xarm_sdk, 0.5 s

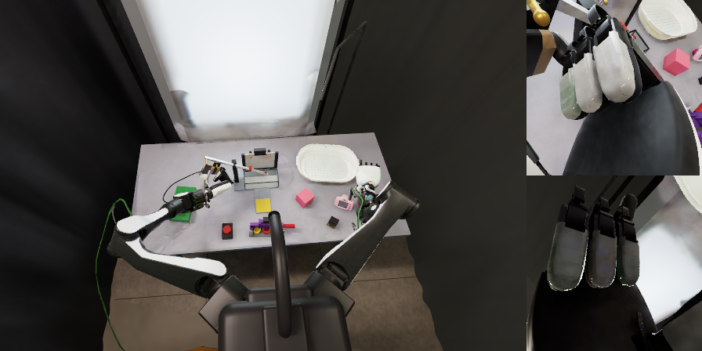R 426 -419 169, 55 18 -81, -81 36 -47, 94, tips 29 130 73, 31 13 84, 25 72 2, 41 69 -11, 56 66 -23. L 494 216 194, 85 26 -45, 7 -91 -40, 39, tips 28 -105 74, 31 -43 82, 11 -76 7, 25 -76 -5, 40 -76 -18. Camera -139 41 1219, 50 -3 -87, -5 -100 1
right.set_servo_cartesian([426.1, -419.5, 168.5, -149.9, 19.9, -102.6])
right.set_gripper_position(850)
right.move_thumb(29.3, 129.9, 72.9)
right.move_index(30.9, 12.6, 84.3)
right.move_middle(25.0, 71.7, 1.7)
right.move_ring(40.7, 68.7, -10.5)
right.move_little(56.1, 65.7, -22.8)
left.set_servo_cartesian([494.1, 215.5, 194.1, -138.4, -53.3, -30.8])
left.set_gripper_position(349)
left.move_thumb(28.3, -104.8, 74.1)
left.move_index(31.3, -43.2, 82.2)
left.move_middle(10.8, -76.3, 7.1)
left.move_ring(25.3, -76.4, -5.0)
left.move_little(40.5, -76.1, -17.8)

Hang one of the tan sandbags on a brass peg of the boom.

right.set_servo_cartesian([426.1, -419.4, 168.7, -149.9, 19.8, -102.6])
left.set_servo_cartesian([493.8, 221.3, 153.5, -154.4, -57.7, -17.7])
left.set_gripper_position(0)
